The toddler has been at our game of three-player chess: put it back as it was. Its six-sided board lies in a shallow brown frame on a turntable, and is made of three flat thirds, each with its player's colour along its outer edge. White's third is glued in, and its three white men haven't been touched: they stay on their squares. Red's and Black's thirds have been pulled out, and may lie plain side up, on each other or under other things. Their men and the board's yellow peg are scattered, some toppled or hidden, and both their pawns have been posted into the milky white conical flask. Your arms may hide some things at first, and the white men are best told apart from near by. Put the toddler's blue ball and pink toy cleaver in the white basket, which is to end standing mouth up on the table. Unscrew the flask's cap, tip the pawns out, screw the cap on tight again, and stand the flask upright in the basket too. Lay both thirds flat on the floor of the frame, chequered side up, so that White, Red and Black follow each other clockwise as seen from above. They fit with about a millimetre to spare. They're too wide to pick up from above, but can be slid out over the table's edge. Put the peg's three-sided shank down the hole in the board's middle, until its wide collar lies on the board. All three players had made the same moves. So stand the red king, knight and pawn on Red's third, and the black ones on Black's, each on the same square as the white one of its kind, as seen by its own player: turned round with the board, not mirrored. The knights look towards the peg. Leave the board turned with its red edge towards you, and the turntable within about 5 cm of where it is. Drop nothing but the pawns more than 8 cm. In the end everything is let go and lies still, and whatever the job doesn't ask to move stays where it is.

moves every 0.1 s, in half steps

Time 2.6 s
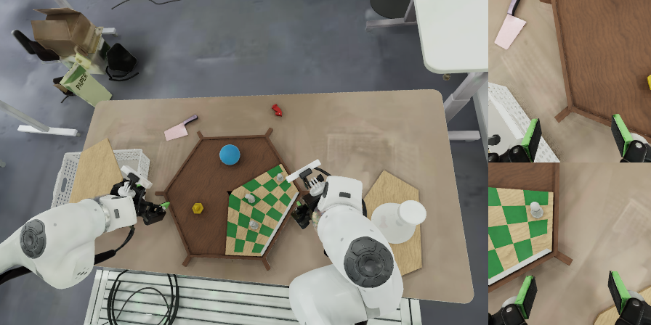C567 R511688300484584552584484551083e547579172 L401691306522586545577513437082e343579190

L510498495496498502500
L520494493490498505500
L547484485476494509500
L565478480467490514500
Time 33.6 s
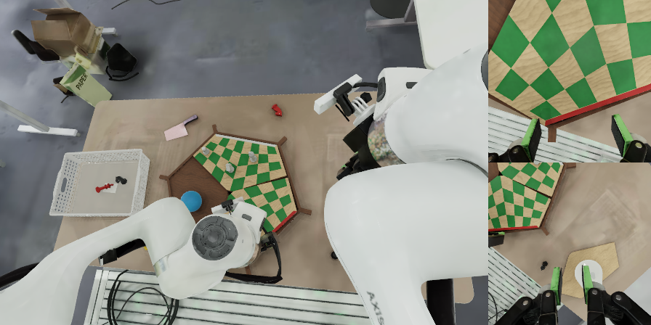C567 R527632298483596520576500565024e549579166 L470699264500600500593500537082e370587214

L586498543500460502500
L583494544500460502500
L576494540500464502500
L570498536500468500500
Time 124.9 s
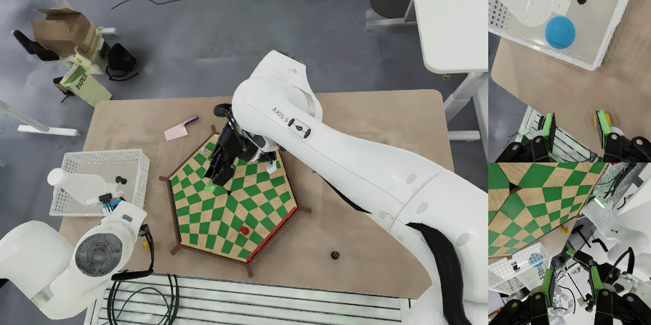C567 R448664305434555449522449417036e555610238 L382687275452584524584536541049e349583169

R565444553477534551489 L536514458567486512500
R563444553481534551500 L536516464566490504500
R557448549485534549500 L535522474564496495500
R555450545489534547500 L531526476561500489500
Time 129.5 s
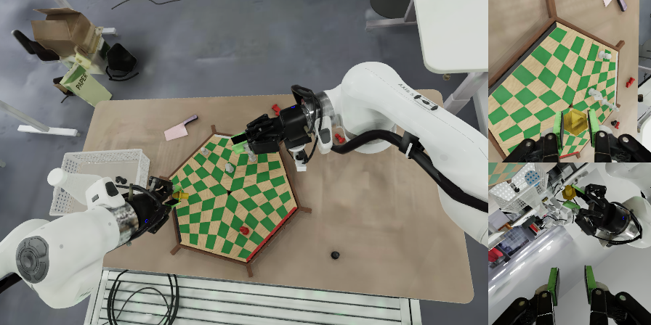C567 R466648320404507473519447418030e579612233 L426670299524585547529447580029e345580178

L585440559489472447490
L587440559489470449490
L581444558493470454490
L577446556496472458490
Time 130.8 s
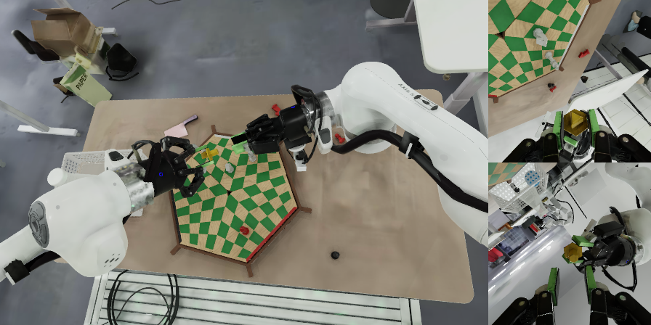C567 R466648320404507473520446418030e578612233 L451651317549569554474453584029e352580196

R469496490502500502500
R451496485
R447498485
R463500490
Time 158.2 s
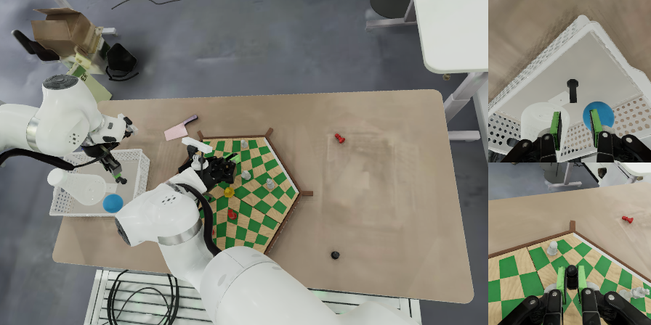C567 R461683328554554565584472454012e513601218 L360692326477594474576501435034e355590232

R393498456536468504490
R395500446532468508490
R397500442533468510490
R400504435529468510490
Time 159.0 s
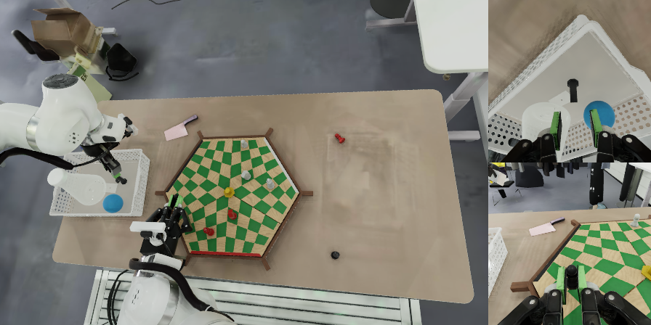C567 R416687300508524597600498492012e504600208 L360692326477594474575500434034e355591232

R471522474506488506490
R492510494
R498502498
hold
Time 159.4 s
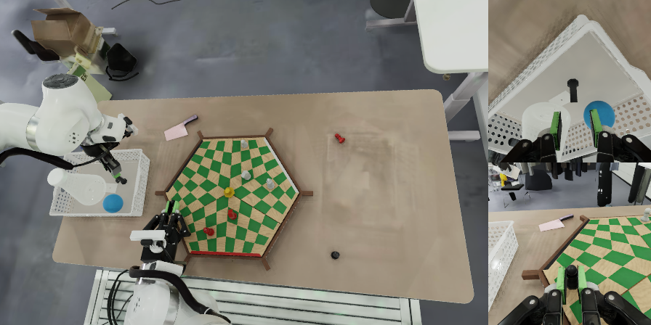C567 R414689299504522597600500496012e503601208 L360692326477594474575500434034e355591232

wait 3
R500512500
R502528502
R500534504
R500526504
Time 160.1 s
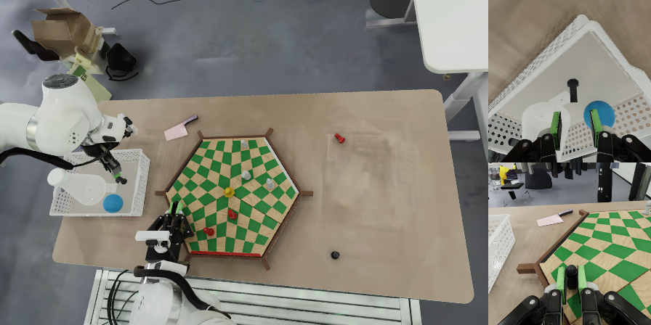C567 R414694299504523597600500496012e501603209 L360692326477594474575500434034e355591232

R498510502502500500514
R498506500500500500514
R498506500500500500514
R498502502500500500505
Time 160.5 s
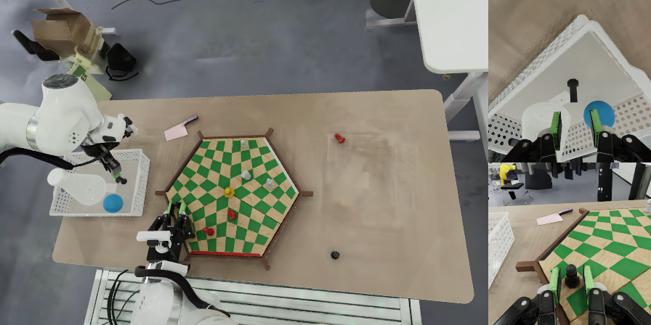C567 R414695299504522597600500496026e501603209 L360692326477594474575500434034e355591232

hold
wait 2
L496516496
L494530492
L491554490
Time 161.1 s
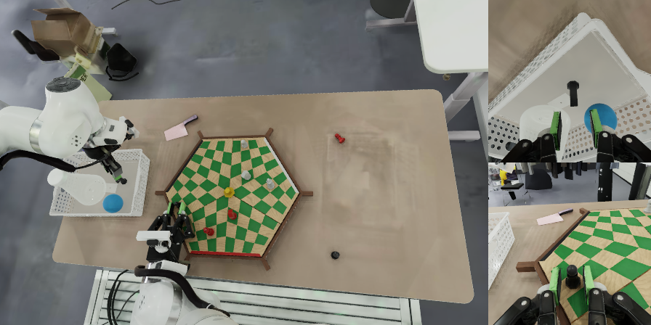C567 R414695299504522597600500496026e501604209 L359696325477594474575500434034e355591233

L491562490
L492550492
L494532494
L498510498502502500465
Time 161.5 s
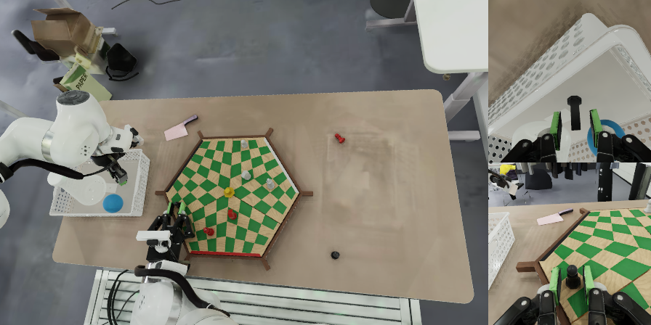C567 R414695299504522597600500496026e501604209 L357705323477594474575500434034e355592234

L500506498502502500465
L500502498500500498468
L500500498500500498477
L500498498500500498486
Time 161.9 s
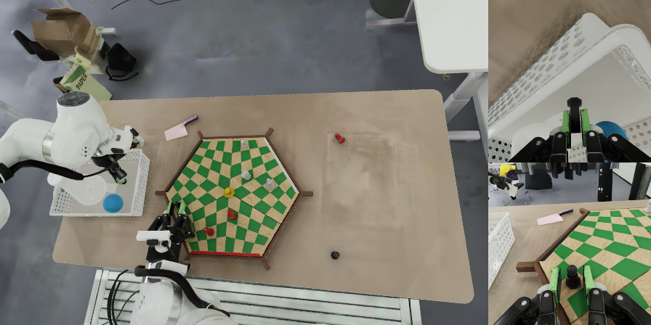C567 R414695299504522597600500496026e501604209 L357706323477594474575500433011e355592234

L502500498500500500488
L500500498500500500488
L500500498500500500488
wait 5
R499488486
R499478474
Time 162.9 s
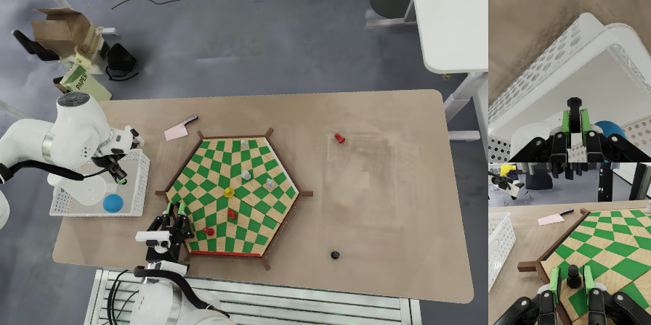C567 R413694298503522597600500497026e501603208 L357706323477594474575500433011e355592234

R502456456
R507444450500504498500
R539436482493516484500
R567436516486528471500
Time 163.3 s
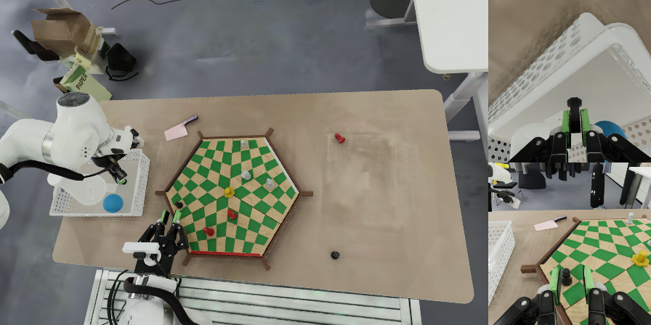C567 R418682292512524596599492489026e505598204 L357706323477594474575500433011e355592234

R593450547472536463507
R601466551464540458507
R611480548456540458506 L500484500
R609484548452536463500 L500470500
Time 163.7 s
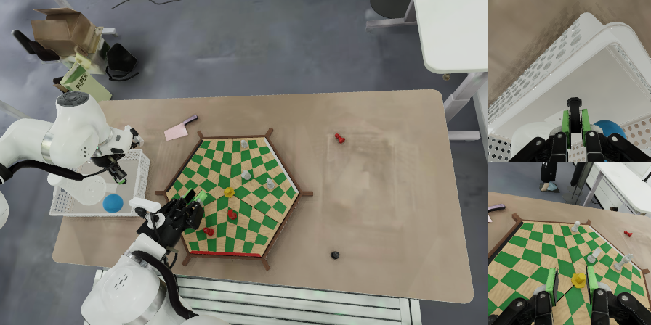C567 R437675302543537583588462471033e508597206 L357705323477594474575500433011e355592234

R609492550446532471500 L506434500502496500490
R611494552443528475500 L512414497502492500490
R609500552437522483500 L544404492508472500490
R607502550437520489500 L571412488514452497490
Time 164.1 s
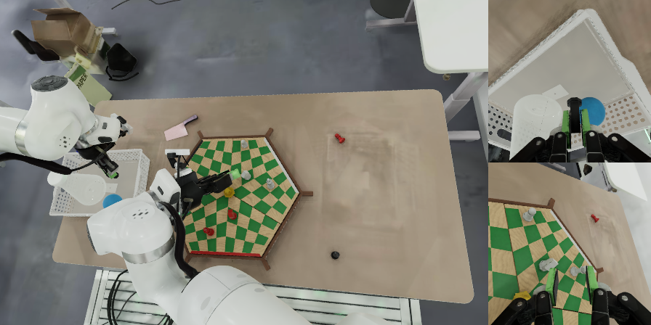C567 R464674314567557548572433480033e511600216 L363687323482595476584503445011e353588227

R607504550436514498500 L593436485516442495490
R607508550436510503500 L597450483514436495490
R605510552441504513500 L595468485510434493490
R607510552441500519500 L597474487508436494490
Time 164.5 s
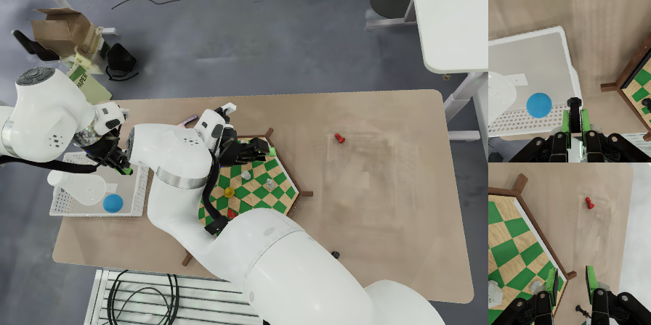C567 R488676325565574515574433507033e518605227 L383677320496598480599502490011e353585221

R603516550445494527500 L595480487506434492490
R603520550450492533500e545530548 L595486485504434492490
R601526551458486538500e550526541 L593494483502434492490
R599528551462482540500 L595498485498434492490
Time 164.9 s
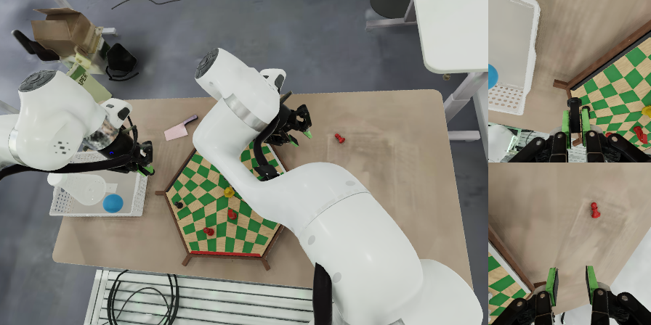C567 R510681336545589491585460533033e529611236 L403674317510598484592497539011e354584218

R597538551468478542500 L595502485496434492490
R595546551474476545500 L593506487494434492490
R583558544484478541500 L593518485489436491490
R572566536488478537500 L593524485487436491490
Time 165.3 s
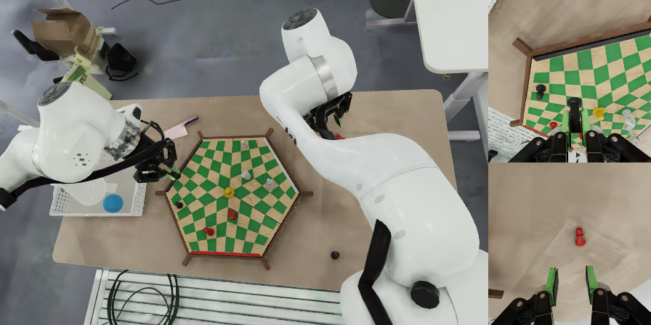C567 R530691346520596481585493552033e542618244 L422676314524596486563496578011e356584218

R535558520493486522500 L586544489485442491490
R511546511499494510500 L580558492488446493490
R492514500 L548556495492468494490
R496500496 L522542497498488498490
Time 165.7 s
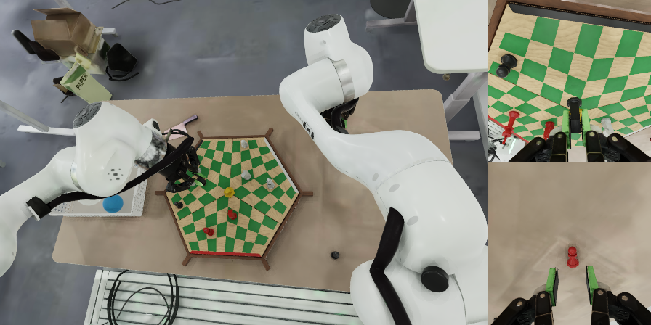C567 R533699349514597480583499556033e546621246 L435687312532594487536500593011e359586220

R504496498 L502514500
hold
R498500496
R498500496
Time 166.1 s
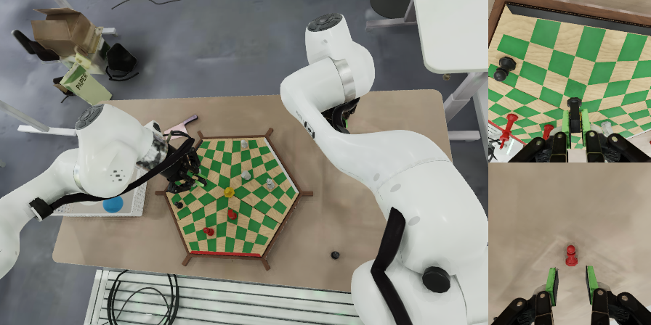C567 R534699349514597480583499556033e546621246 L435688312532594488535500594011e359586221

hold
hold
hold
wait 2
L502514502
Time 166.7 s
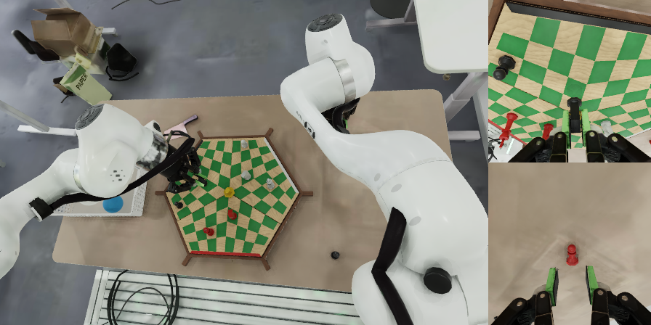C567 R534699349514597480583500556033e546621246 L435688312532594488535500594011e359586221

L502526502
L502532504
L500526502
L498512500500500498514
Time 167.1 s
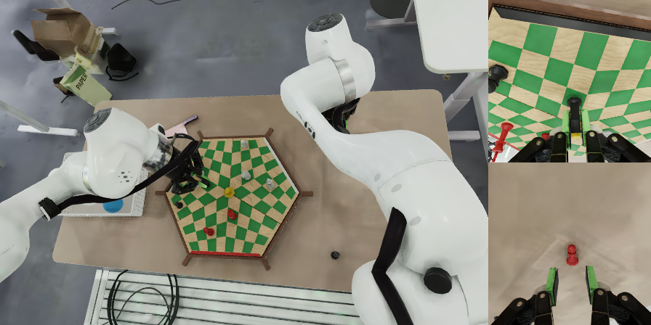C567 R534699349514597480583500556033e546621246 L436694312532594487535501594011e360587223

L500506500500500498514
L500502500500500500514
L500502500500500500506
hold
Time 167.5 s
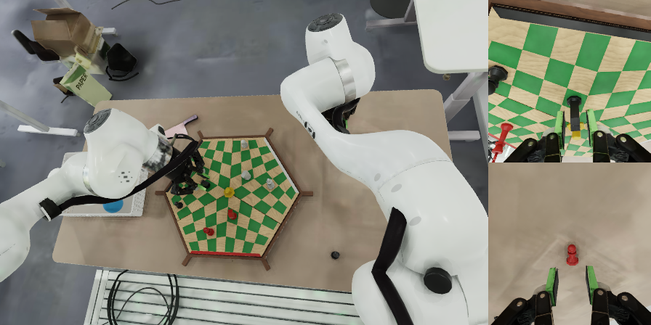C567 R534699349514597480583500556033e546621246 L436694312533594487535501594025e360587223

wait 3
R502512498500502500500
R504522498500504500500
R506542496
R506550496500504502500
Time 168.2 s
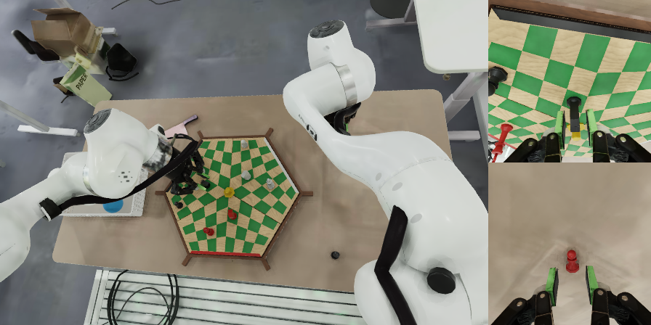C567 R534703348513597480584500555033e547621246 L435694312533594487535501594025e360587223

R504544496
R504528500
R500510500500500498467
R500506500500500498467
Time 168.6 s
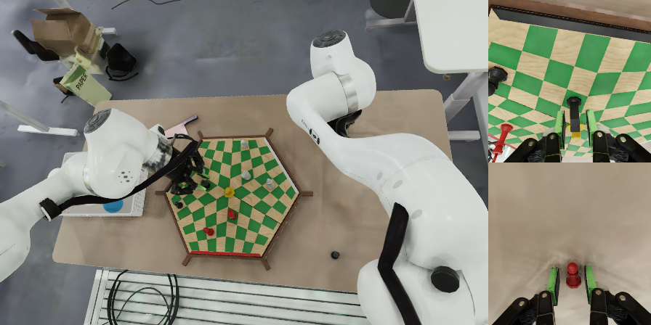C567 R535710347512597479585501553025e548621246 L435694312533594487535501594025e360587223

R502502502500500498471
R502502502500500500480
R502500502500500500488
R500500502500498500488
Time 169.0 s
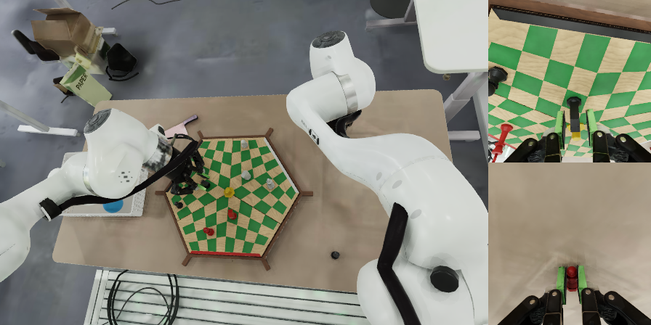C567 R535710347513597479585500553012e548621246 L435694312533594487535501594025e360587223

R500500502500498500488
hold
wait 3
R500484500 L498484500
R502468500 L494470502
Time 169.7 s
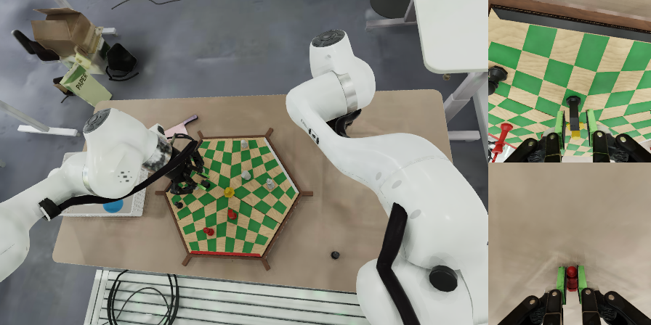C567 R535708347513597479584500554012e548621246 L435693313533594487535500594025e360587223

R496448492498496504490 L488444505
R487438485494492508490 L482430507
R470448464485476525490 L476446533498488508500
R457460446476464537490 L473472558499478512500
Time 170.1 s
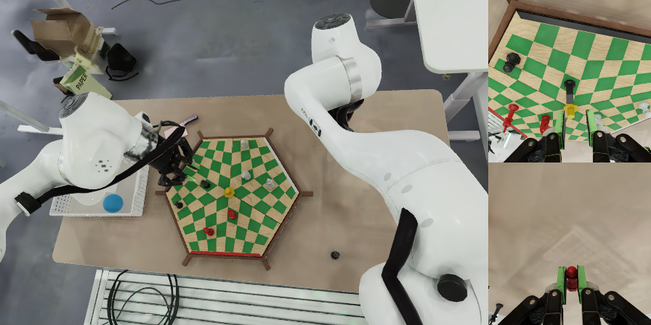C567 R532698344508597476578509561012e548618245 L432681315532594488532501595025e358585220

R450474435475462547490 L467500592499468518511
R448474435479460551490 L466506608499462520511
R442478431483462555490 L460508616499460522509
R444480427485466555490 L462512612497460520500
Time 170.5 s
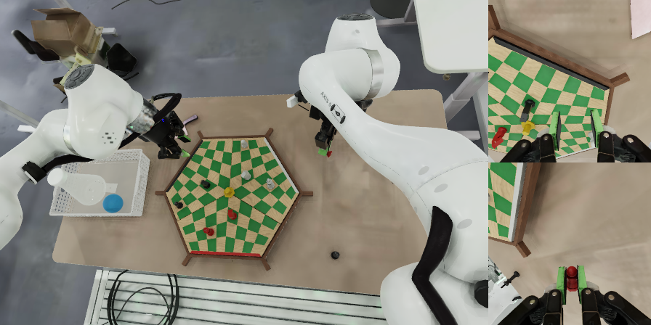C567 R519693328480588457543548577012e556616243 L424683339521598496501504600036e362593233

R442482425489470559490 L460520612497460520500
R442484425493474562490 L460522612499460520500
R440486423499480564490 L464526606499462520500e540580572
R438488421504484566490 L467530598499464518500e540592572
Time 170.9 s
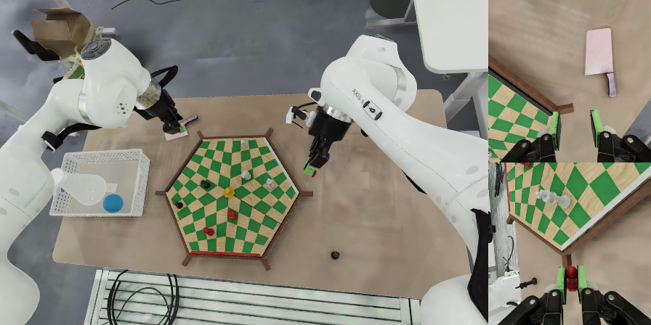C567 R507689313452570447501561579012e565611237 L416688361508600500472502596036e368607248

R436490419512490565490 L475536584499472516500
R436492419516494565490e533448440 L476542571499476512500
R438494419521502561490e522442433 L479536547498484508500
R436494421525508557490 L489530527500490504500
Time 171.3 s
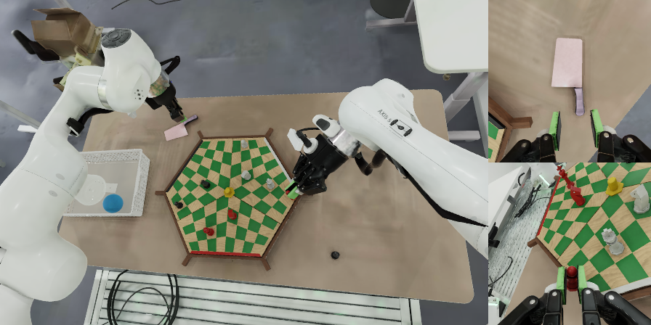C567 R494687298426547452472544586012e572602226 L412697373501600500458500591036e372623259

R438498423531514552490 L496512506
R440498421531518550490 L496502502
R442504427532524542490 L496498500
R444508431536526536490 L496498500
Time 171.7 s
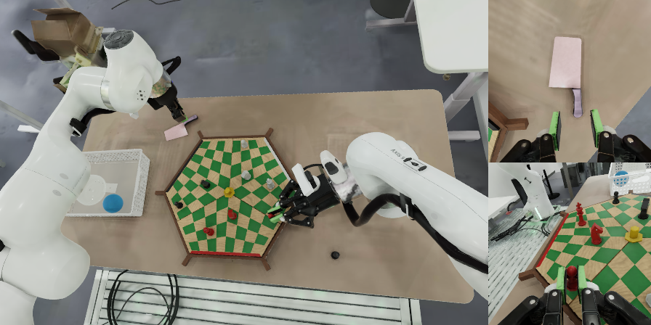C567 R483686285409528469472516595012e574594215 L412698374500600500457500590036e372624259

R461514450527520523490 L496500500
R476516467515514513490 L496500500
R490508493506506506490
R498504496
